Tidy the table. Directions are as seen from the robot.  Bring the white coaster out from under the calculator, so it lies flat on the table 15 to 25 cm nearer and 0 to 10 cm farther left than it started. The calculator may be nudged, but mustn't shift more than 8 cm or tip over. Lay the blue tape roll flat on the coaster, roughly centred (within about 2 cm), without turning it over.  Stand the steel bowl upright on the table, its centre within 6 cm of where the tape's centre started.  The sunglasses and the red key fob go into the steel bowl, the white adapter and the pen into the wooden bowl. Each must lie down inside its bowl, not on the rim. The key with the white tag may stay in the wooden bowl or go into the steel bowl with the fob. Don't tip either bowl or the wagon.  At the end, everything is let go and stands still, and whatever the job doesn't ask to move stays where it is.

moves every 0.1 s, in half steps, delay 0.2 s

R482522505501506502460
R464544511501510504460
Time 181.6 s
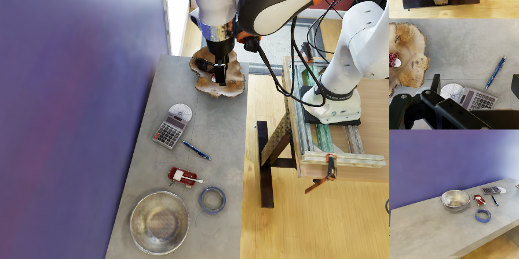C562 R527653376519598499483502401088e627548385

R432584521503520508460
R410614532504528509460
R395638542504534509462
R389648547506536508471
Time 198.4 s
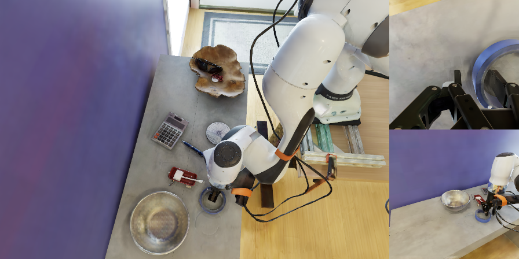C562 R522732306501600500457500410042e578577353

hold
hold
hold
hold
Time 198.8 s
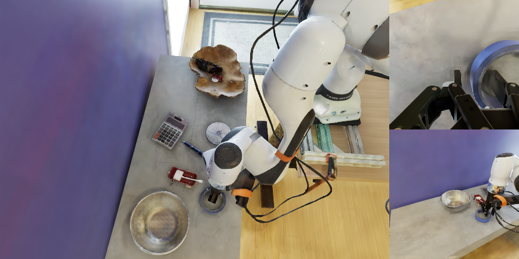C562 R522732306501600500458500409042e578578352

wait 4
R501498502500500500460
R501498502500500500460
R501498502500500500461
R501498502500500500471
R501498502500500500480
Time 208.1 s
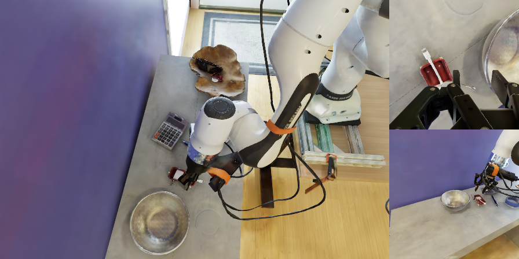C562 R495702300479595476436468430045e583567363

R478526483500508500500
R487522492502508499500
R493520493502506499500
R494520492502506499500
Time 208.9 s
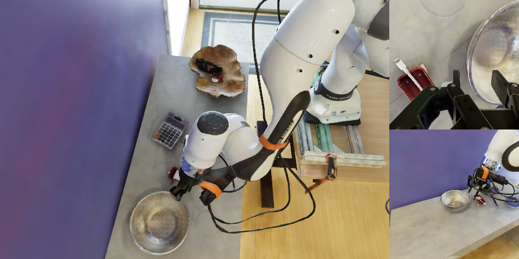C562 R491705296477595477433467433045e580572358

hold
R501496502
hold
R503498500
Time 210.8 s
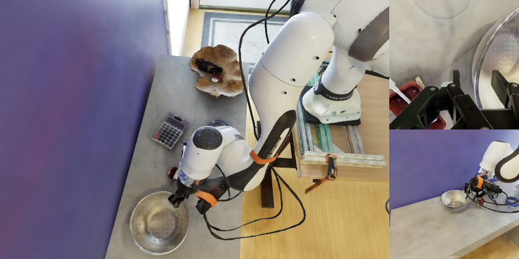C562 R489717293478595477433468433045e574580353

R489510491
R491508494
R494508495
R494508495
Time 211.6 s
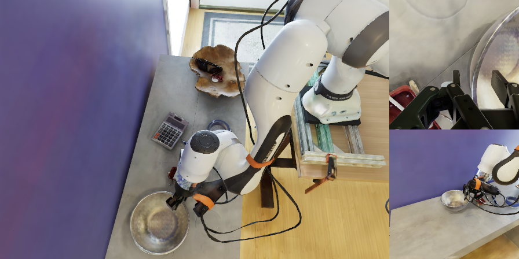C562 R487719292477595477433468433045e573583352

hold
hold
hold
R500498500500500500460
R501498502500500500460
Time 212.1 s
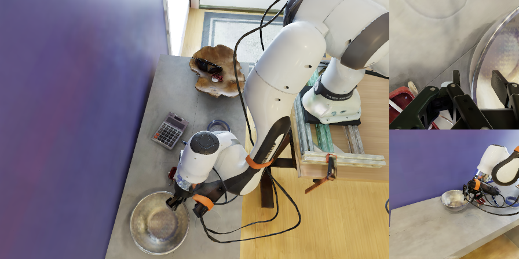C562 R487720292477595477433467433045e572584352

R501498502500500500460
R501498502500500500468
R501498502500500500477
R501498502500500500486
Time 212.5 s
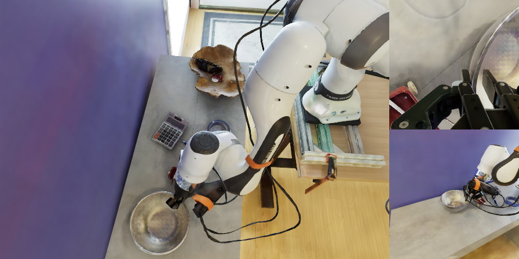C562 R487720292477595477433467433019e572584352

hold
hold
hold
hold
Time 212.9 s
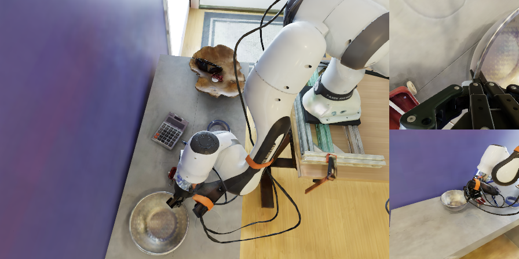C562 R487720292477594477433467433003e573583352

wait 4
R505480504
R508458504
R512434504
R515414504
R519410506
R520414508
R519440509
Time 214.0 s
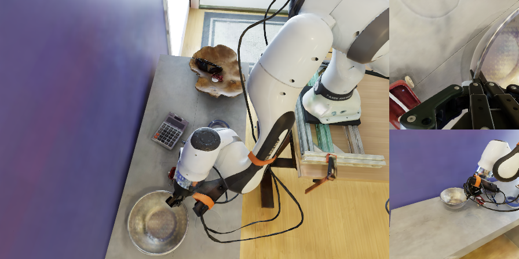C562 R487712291476594476434466433003e575579354

R516464508
R513482508
R510492508
R508492504
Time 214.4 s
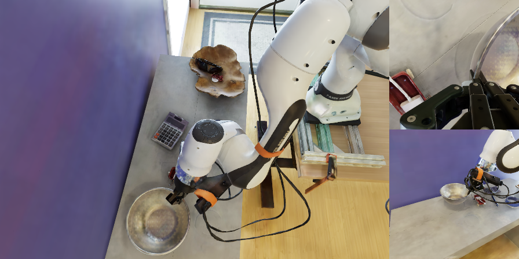C562 R488705291476594476434466433003e579575355

R504492502
R500492500
R499494498
hold
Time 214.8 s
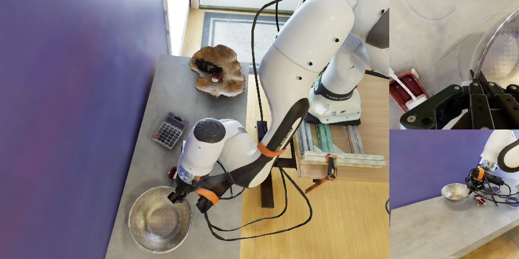C562 R489704292477595477433467433003e580574356

hold
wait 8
R528502505
R557502511
R594500519
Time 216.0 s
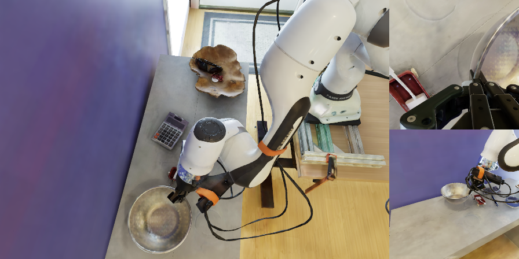C562 R490704292477595477433468433003e581573356

R621492525
R638486530
R646482534
R647478536
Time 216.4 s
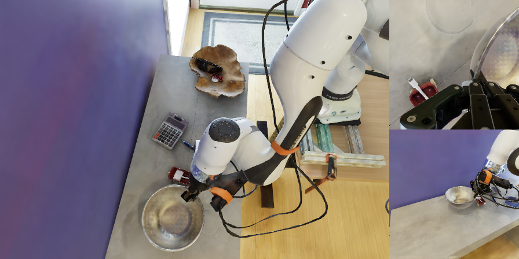C562 R504706294479595478433469433003e586569356

R647478538
R640484539
R636490536496502505497
R606514528496502505497
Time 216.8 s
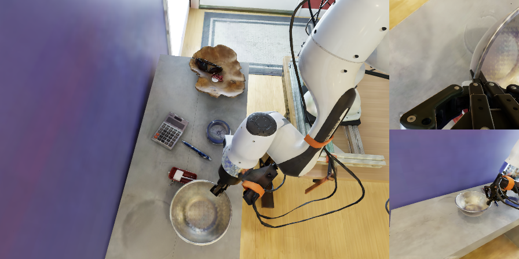C562 R526706298479595478432470433003e595562358

R575536520496500505497
R541552513496500505497
R518564502496500505497
R503558493496500505498
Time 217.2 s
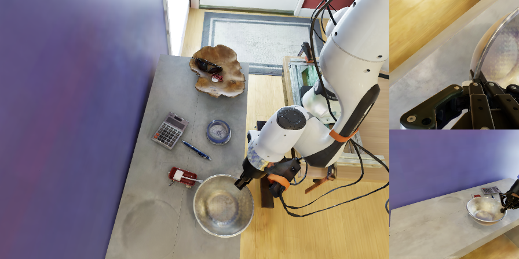C562 R541711303479595478432470433003e599560357

R494550487495500503497
R488530484495500503498
R485514479493500505497
R484506477493500505497
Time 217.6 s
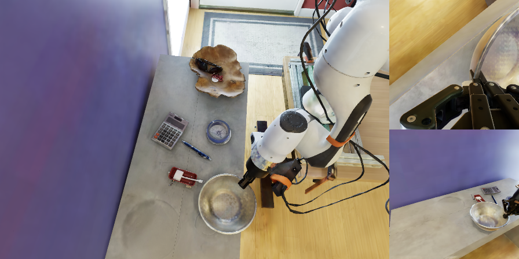C562 R544718305479595479432470433003e595564354

R487504478494500502497
R488504479494500502497
R488504479
R488504484
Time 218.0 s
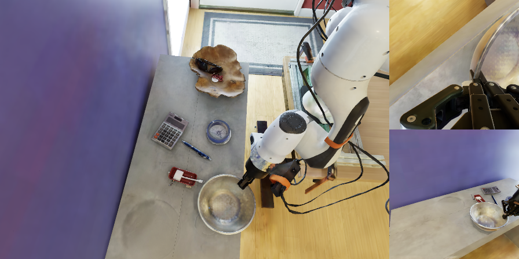C562 R543719305478595479432469433003e594565353

R492504489
R495502493
hold
hold
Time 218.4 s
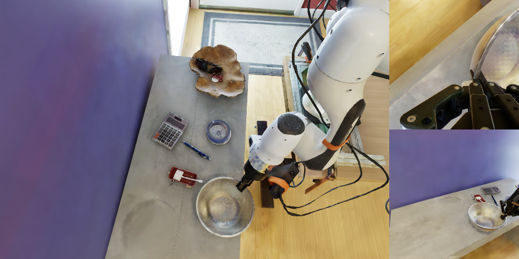C562 R541719303477594476432467434003e592566353

hold
hold
hold
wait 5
R502498503500498500540
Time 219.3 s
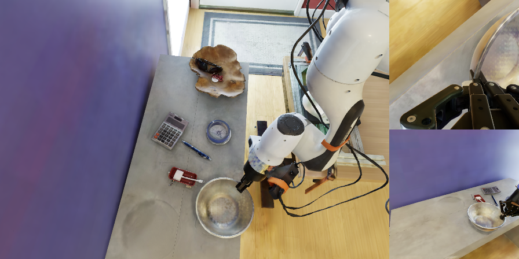C562 R541719302477594476432467434003e592566353

R502496503500500500540
R503488505500500500540
R505482507500500500540
R499450520502500499540
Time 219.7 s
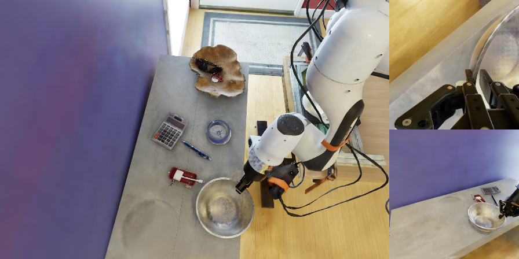C562 R541719302477594476433467434024e592566353

R495420535502500499540
R460412572505494497540
R427414605508488494532
R402432635511486492523
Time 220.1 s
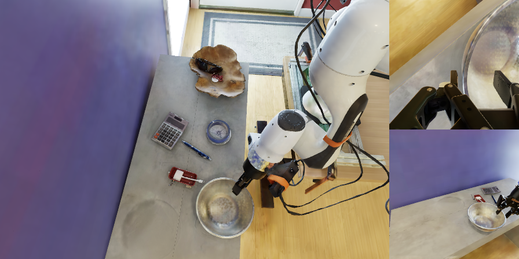C562 R538712304476594475434466433059e594562360

R391450650513486494514
R395472653514484492505
R405486643513480491500
R417498639510478490500
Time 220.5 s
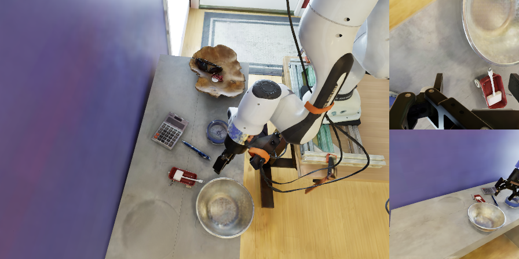C562 R522703326479596479438471427083e595557375

R425504641509478489500
R436510645509480489500
R443516648508480487500
R454518650506480488500
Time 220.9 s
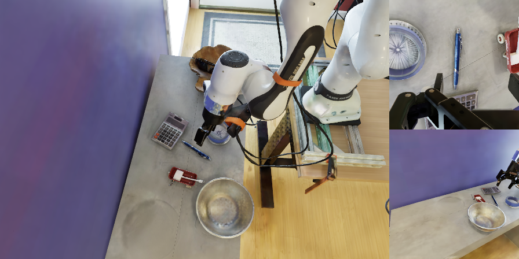C562 R509702352484597485446478419083e593556386

R461520657506478488500
R476522664509478489500
R488522667509478489500
R503520667509480489500
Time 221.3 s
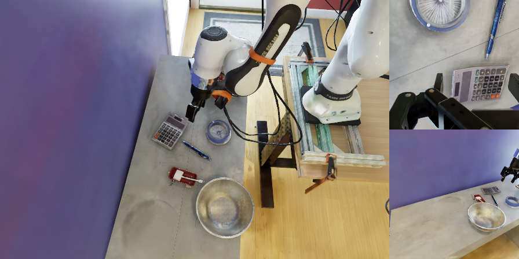C562 R504703377489599488454484413083e592557393

R513520667509480489500
R526518665508480490500
R535518664508480490500
R548518662508480490500
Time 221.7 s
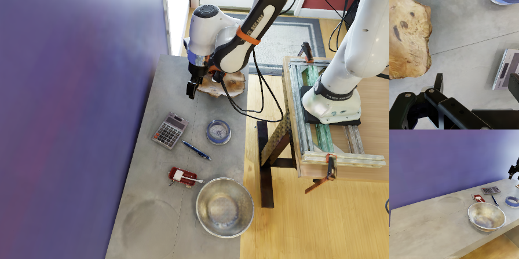C562 R506704405493600493463491408083e592558401

R557516661508482490500
R563516652508482490500
R568514645508484490500
R558514613504486492500
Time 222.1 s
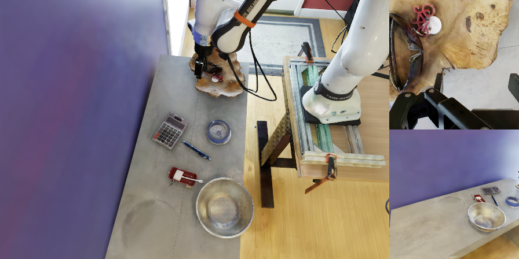C562 R514706431496600498471497404083e594558407

R545512585501490492500
R527510545500492493500
R510510518499496496500
R500508503
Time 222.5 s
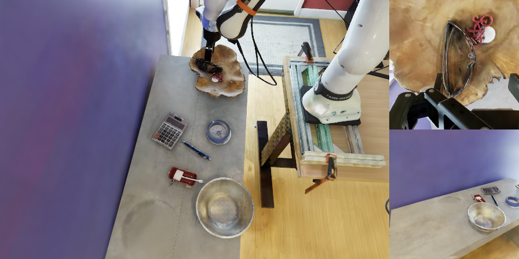C562 R523706447499600501477501403083e597558410

R498508497
R498508497
R498508497
R496508498
R496506498
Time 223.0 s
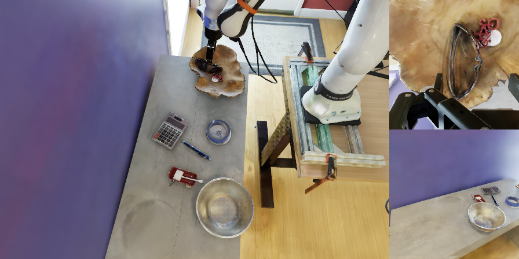C562 R523707447499600501478501403083e597559411

R496504501
hold
hold
hold
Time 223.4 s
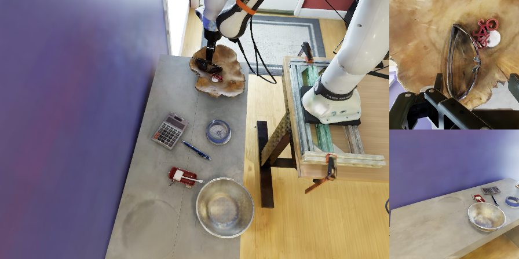C562 R523707447500600500478500402083e596559411

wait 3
R496522505
R491548509500498500500
R488574514
R482592515
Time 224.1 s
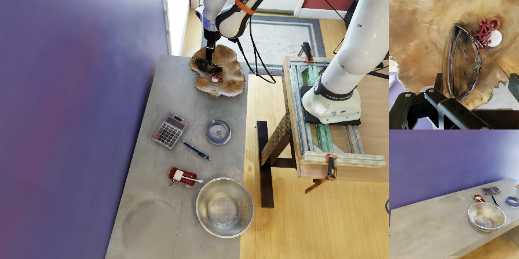C562 R523709448501600500478500402083e594561413

R479594512
R481586508
R482566505
R483548504
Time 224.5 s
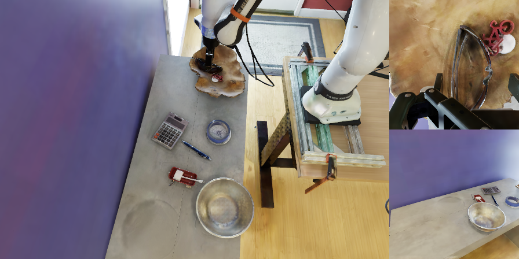C562 R523721449503600499480500402083e588566417

R485528503
R485512503
R487504502
R488500501
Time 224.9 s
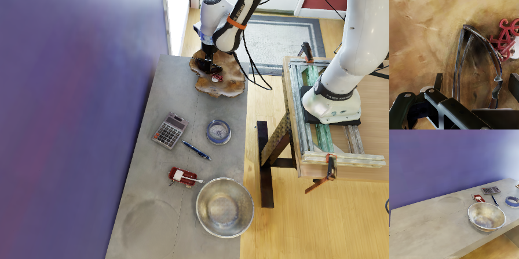C562 R522727449503600499480500402083e584571420

R491500501
R493502500
R494502499
hold
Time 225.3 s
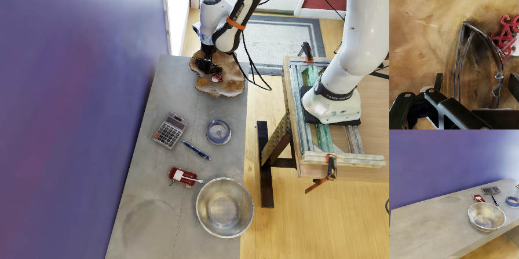C562 R521727450501600500480500402083e583571420

hold
hold
R503500498
R504498499
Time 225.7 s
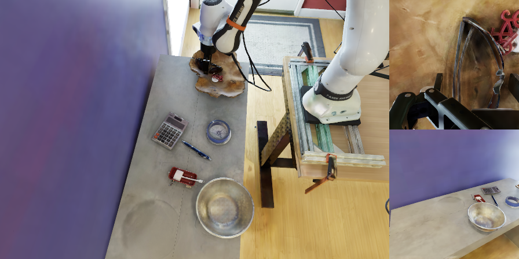C562 R520728450500600500479500402083e583572420

R504498499
hold
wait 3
R500496500500498500460
R500496500500498500460
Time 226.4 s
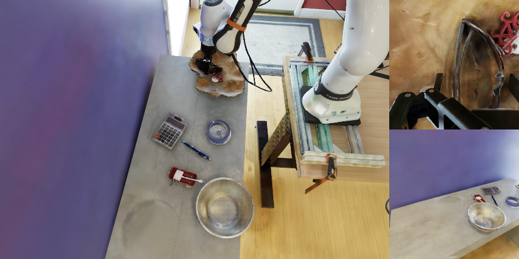C562 R520728450500600500479500402083e583572420

R500496500500498500460
R500496500500498500460
R500496500500498500460
R502498499500498500460
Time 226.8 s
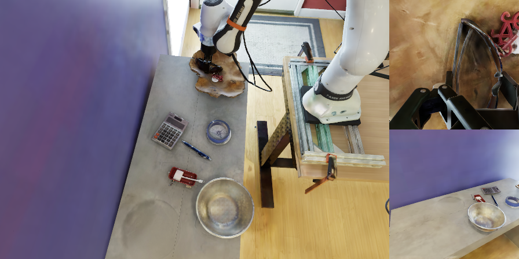C562 R520728450500600500479500402060e583572420

R502498499499500498460
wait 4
R502476499
R502452499
R496416491
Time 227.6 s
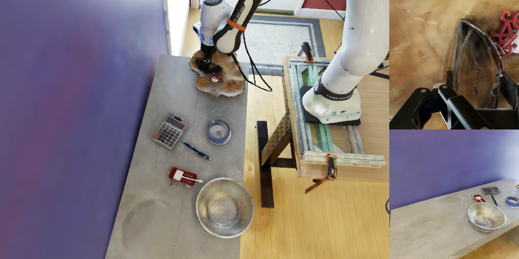C562 R520727450500600501479501402060e584570420

R489390478
R487396468
R488414462
R495450469
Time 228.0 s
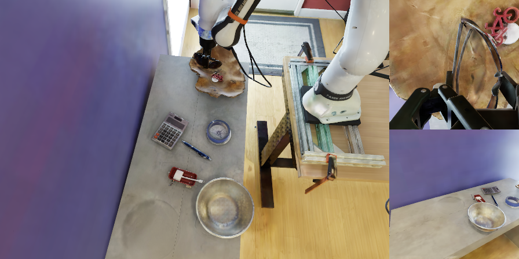C562 R518715449501600502480502402060e588565416

R499480478
R502498486
R500504490
R499504491
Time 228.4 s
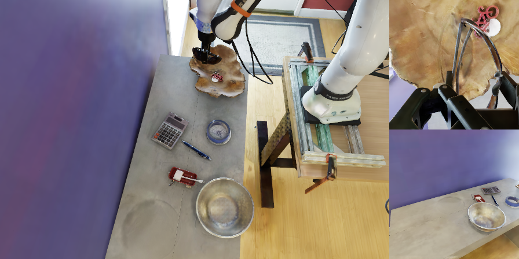C562 R517708446501600502481502402060e593561412

R497504492
R495502493
R497502495
hold
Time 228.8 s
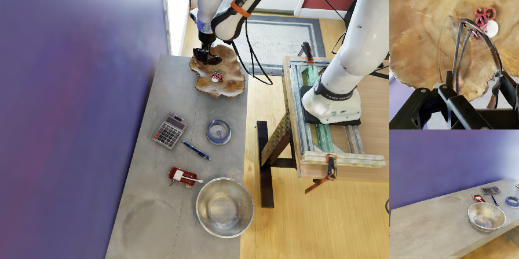C562 R518708445501600501479501402060e593561412

hold
R498502504
R498502504
R498502504
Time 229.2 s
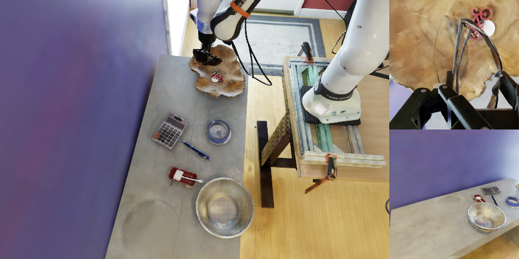C562 R518708445501600500479500402060e593561412

hold
hold
hold
hold
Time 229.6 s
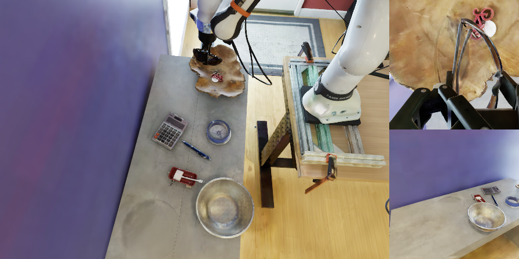C562 R518708445501600500479500402060e593561411

R487500475500502500490
R478498447499506498490
R463494399497514495490
R453490360497520492490
R449486333497524492490
R449484323499526491490
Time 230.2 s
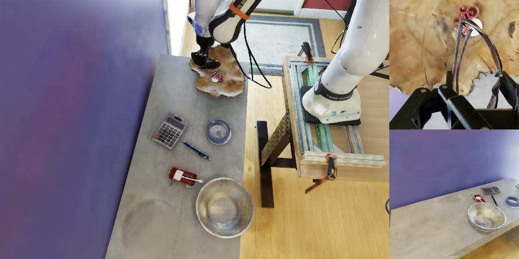C562 R514708434503600498476498403060e591561409

R459482324499528491490
R467482328499528491490
R475482329498530490490
R481482330498530490490
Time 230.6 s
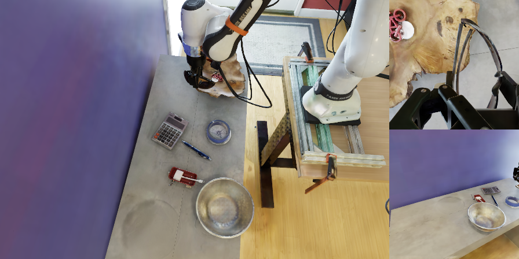C562 R507707409506600495468497405060e588561402

R488484330498530490490
R491486328499530491490
R498488327498530490490
R504490326498530490490
